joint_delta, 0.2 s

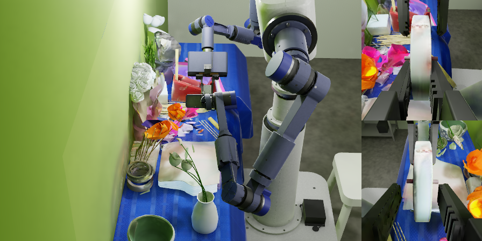R joints -82 76 65 -127 59 84 -51, 249 -23 269, -4 82 -57, 100 4 0, 29. L joints 47 61 -17 -125 -46 48 8, 249 33 263, 3 -82 -57, -100 -4 0, 12. Camera 221 1793 1552, 5 -78 -62, -100 -7 0

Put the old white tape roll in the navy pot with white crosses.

R500484520478516514519501 L498468480466486518493488
